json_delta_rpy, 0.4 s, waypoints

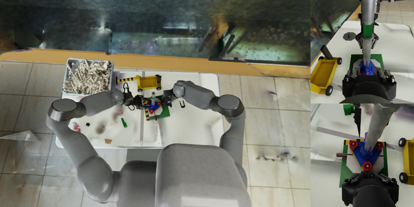R 505 8 62, -5 34 -94, 95 29 6, 8. L 482 93 138, 17 -68 -71, -97 -24 0, 48. Camera 70 47 1388, 32 0 -95, 5 -100 1

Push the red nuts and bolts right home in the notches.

{"right": {"position": {"x": -2.7, "y": 3.4, "z": 0.2}, "rotation": {"roll": 0.5, "pitch": 0.2, "yaw": 0.3}}, "left": {"position": {"x": 3.6, "y": -11.8, "z": -12.4}, "rotation": {"roll": 0.0, "pitch": 0.0, "yaw": 0.2}}}
